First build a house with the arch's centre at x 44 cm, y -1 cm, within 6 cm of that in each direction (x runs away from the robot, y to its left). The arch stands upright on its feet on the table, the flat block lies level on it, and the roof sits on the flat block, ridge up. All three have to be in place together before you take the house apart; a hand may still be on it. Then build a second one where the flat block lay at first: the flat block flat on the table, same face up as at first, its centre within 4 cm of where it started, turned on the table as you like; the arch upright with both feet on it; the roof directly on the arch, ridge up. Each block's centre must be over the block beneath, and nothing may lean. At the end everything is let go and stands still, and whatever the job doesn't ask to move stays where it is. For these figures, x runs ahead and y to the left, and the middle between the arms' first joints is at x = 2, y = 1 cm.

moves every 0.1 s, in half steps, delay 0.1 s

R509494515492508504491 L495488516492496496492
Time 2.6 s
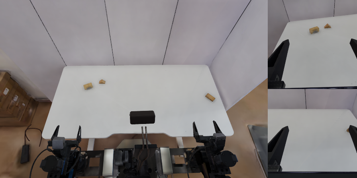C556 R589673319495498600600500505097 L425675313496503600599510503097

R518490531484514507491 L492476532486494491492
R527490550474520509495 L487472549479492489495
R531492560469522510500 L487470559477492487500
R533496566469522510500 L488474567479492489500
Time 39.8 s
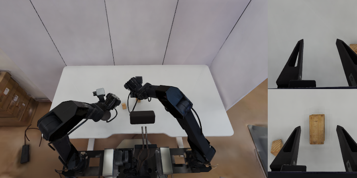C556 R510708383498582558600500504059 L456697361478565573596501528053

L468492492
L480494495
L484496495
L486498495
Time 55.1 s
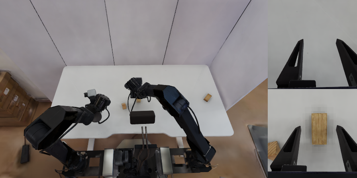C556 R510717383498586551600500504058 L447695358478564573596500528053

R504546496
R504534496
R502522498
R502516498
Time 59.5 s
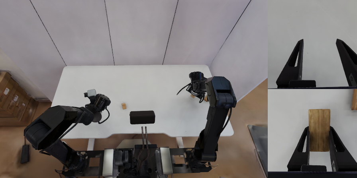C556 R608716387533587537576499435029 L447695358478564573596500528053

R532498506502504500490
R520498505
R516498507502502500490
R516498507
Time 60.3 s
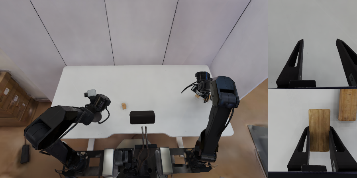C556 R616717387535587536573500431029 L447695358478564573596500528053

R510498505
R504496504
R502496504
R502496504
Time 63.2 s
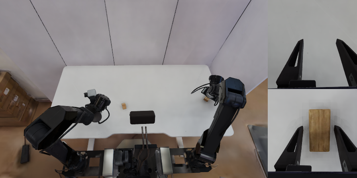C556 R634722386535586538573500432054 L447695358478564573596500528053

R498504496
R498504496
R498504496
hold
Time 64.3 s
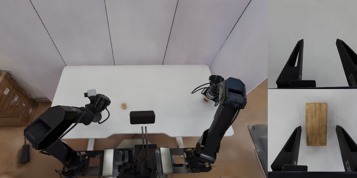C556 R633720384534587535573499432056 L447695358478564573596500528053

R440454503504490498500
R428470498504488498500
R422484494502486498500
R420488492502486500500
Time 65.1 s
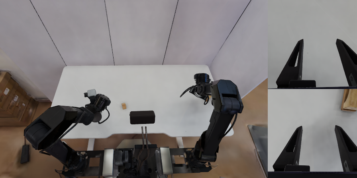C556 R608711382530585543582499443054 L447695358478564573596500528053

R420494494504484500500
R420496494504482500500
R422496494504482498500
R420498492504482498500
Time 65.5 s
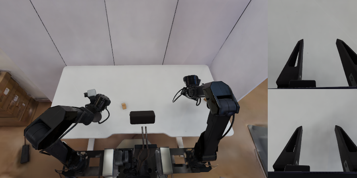C556 R595711381526584547587500451054 L447695358478564573596500528053

R420498494504482500500
R420498492502482500500
R420498494504482500500
R420498494504482500500
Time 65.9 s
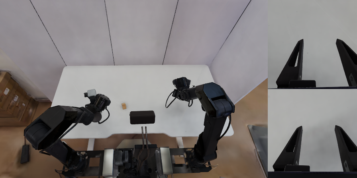C556 R580711380522583551592500461054 L447695358478564573596500528053

R420498494504482500500
R420502494504480500500
R418500496504480500500
R418500496504482500500
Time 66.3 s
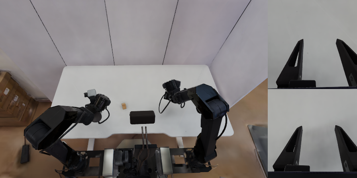C556 R564712378515582555597500474054 L447695358478564573596500528053

R418500496504482500500
R418502494504480500500
R418500494504482500500
R418500494504482500500
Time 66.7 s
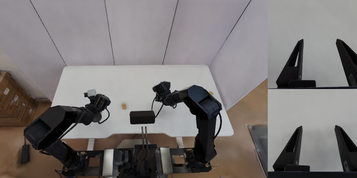C556 R549712376509581558599499486054 L447695358478564573596500528053

R418500494504482502500
R420502492502482502500
R420502494504482500500
R418502494504484500500
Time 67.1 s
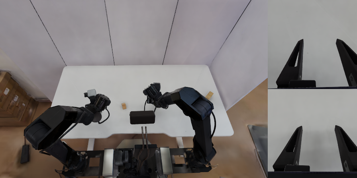C556 R535713375502580560600500498054 L447695358478564573596500528053

R418502492504484502500
R418500492502484502500
R418500494502484502500
R418500494504484502500
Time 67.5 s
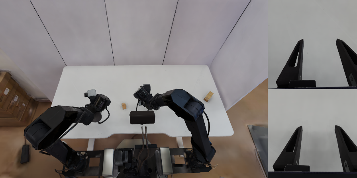C556 R522714373496579561600500507054 L447695358478564573596500528053

R418502494504484502500
R418502492504484500500
R418502492502486500500
R422502492502488502500
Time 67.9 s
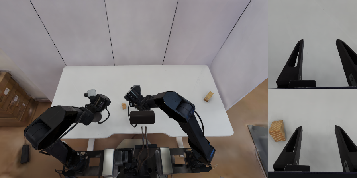C556 R505714372489578562598500518054 L447695358478564573596500528053

R446498495502492502500
R456498496502494502500
R458498498502494502500
R458498496502494502500
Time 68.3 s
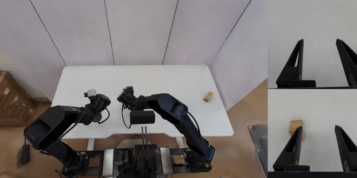C556 R495715371485577562597500523054 L447695358478564573596500528053

R464500496
R476498499
R480498499502498502500
R482496499502496500500
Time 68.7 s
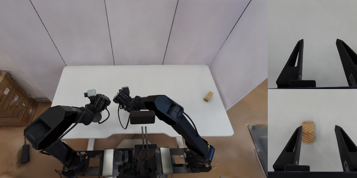C556 R490715370484577562597500525054 L447695358478564573596500528053

R480496497
R478498497
R478498497
R480498499500498502500
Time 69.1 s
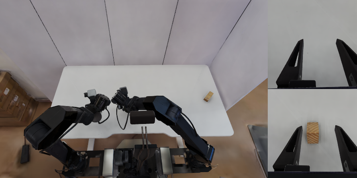C556 R487715370483577562596499527054 L447695358478564573596500528053

R486496499
R492496500
R494496500
R494498498
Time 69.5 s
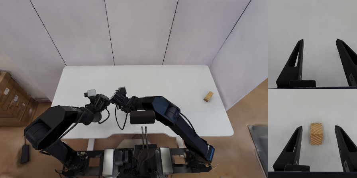C556 R486715370483576562596499527054 L447695358478564573596500528053

R496498498
hold
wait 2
R500512494
R501526488
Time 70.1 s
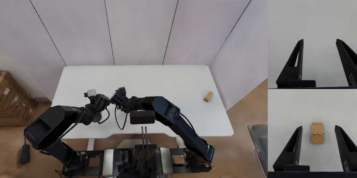C556 R485715370482576562596500527054 L447695358478564573596500528053

R503544488
R504554492
R506548496
R506538498
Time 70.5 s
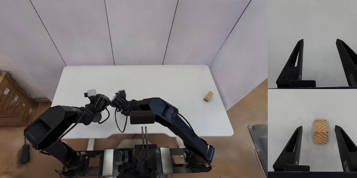C556 R484721368481576562596501528054 L447695358478564573596500528053

R504524498
R502518500
R502512500500502500460
R502508500500502500460
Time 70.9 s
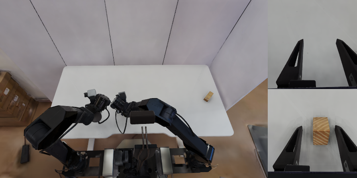C556 R485726368482576562596501528054 L447695358478564573596500528053

R502504500500500498460
R504504498500500498477
R504504498500500498478
R504504498500500498478
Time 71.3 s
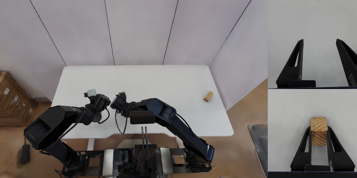C556 R485726368482576562596501527024 L447695358478564573596500528053

R504486500
R506468500
R528458503500506500490
R546450510502510504490
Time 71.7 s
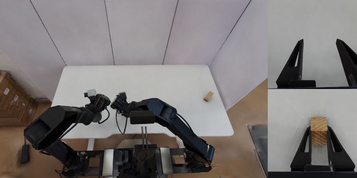C556 R486725367484577561596499527024 L447695358478564573596500528053

R565458513502512502490
R573470516502514500490
R575478514500516500490
R575480514500516502490
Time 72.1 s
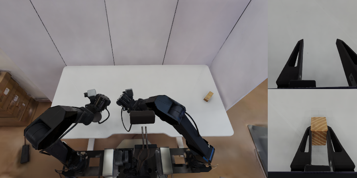C556 R498718369488577563598499520024 L447695358478564573596500528053

R577482514502516502490
R577484514502516502490
R577486512500518500490
R577486512500518500490
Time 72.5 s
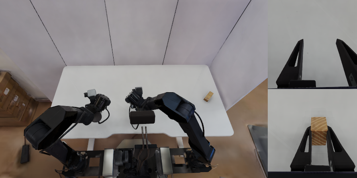C556 R512716371494577564600500510024 L447695358478564573596500528053

R577488512502518500490
R577488514502520502490
R577490512500520502490
R579490514502520500490
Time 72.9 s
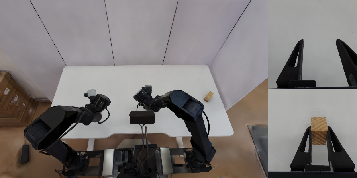C556 R526715373501577564600500498024 L447695358478564573596500528053

R577490512502520500490
R577492512500520500490
R577490512500520502490
R579490512502520502490
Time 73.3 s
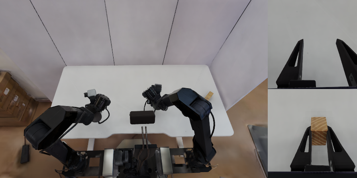C556 R540714375510577563599499485024 L447695358478564573596500528053

R577492512502522500490
R577494512502522500490
R577494512502520500490
R580492510502520502490
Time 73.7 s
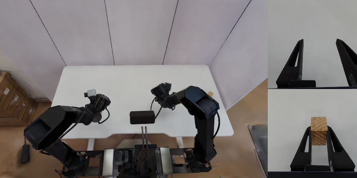C556 R553713377517577562597499474024 L447695358478564573596500528053

R578492510500520502490
R578492510500520500490
R577494512502520500490
R578496510502520500490
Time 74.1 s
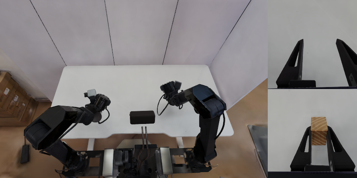C556 R569712379526577559592500460024 L447695358478564573596500528053

R578494510500518500490
R578494510500518500490
R580494510502518502490
R578496510502518502490
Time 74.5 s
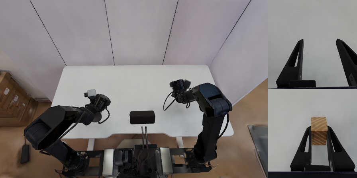C556 R584712381533577555586499450024 L447695358478564573596500528053

R580494508502518500490
R578494510502516500490
R577494512502516500490
R573494512502516500490
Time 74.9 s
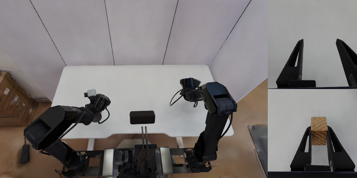C556 R598711382538577551581499441024 L447695358478564573596500528053

R550494509502510500490
R542496508502508500490
R540496508502506500490
R542496510502508500490
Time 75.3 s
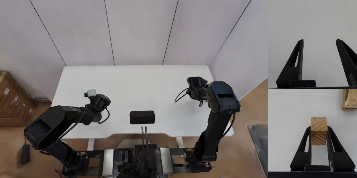C556 R607711383541577549577499436024 L447695358478564573596500528053

R534496508502506500490
R520496507
R518498505
R518496507502502502490
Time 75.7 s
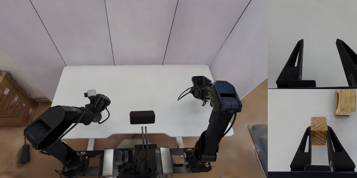C556 R613711383543577548575499434024 L447695358478564573596500528053

R520496505
R520496505502504500490
R518496505
R518496505
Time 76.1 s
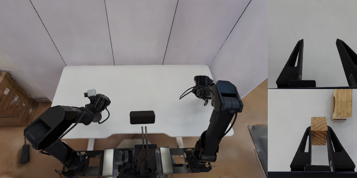C556 R616711384543577547574500433024 L447695358478564573596500528053

R512496505
R508498504
R504498504
R504498502
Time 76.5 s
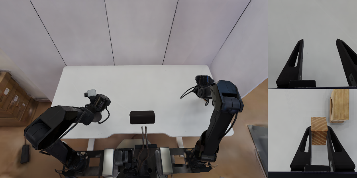C556 R617711384544577547574500432024 L447695358478564573596500528053

R502496504
R502496502
R502498502
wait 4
R518496503
R536492504
R558492503
R566496504500504500490
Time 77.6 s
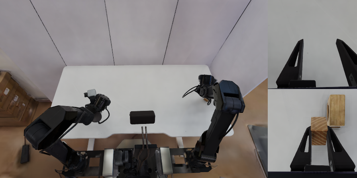C556 R621710385543577548574500433024 L447695358478564573596500528053

R566508504
R558520503
R534530500
R516532499
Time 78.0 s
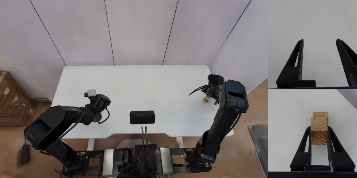C556 R633711386544576547573500432024 L447695358478564573596500528053

R502526498
R498524496
R498514496498500500530
R498510496498500500530
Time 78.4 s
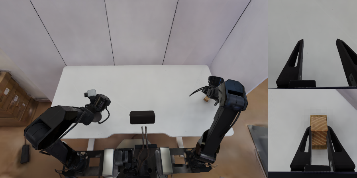C556 R635715386544576548573500432026 L447695358478564573596500528053

R498506496498500500524
R498506496498500500506
R496490496
R496474496
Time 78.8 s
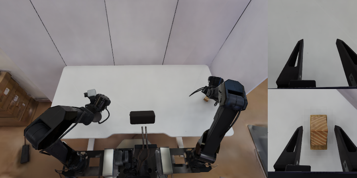C556 R634715386544576547573500432052 L447695358478564573596500528053

R496450496
R498430500
R489436481
R480448467
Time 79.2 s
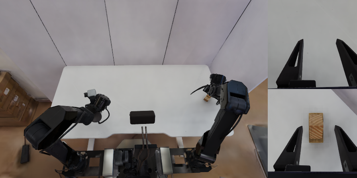C556 R634707384544577546573499432053 L447695358478564573596500528053

R480470469
R485488477
R489498483
R491500483
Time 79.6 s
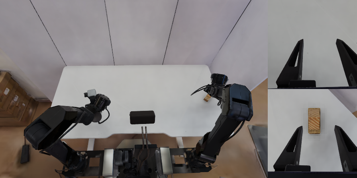C556 R631702380544576547573500432053 L447695358478564573596500528053

R491496483
R493498490
R494498496
hold
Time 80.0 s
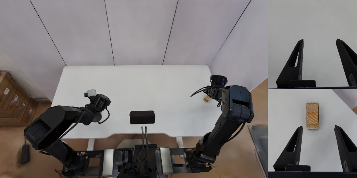C556 R630702377544576547573499432053 L447695358478564573596500528053

hold
hold
hold
hold
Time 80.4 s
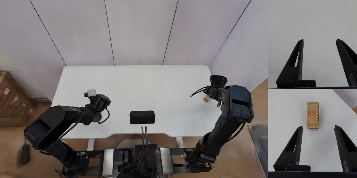C556 R630702377544576547573499432053 L447695358478564573596500528053

hold
hold
hold
hold
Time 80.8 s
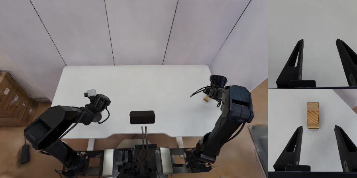C556 R629702377544576547573499432053 L447695358478564573596500528053

hold
hold
hold
hold
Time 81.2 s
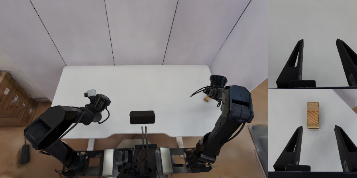C556 R629702377544576547573499432053 L447695358478564573596500528053

done
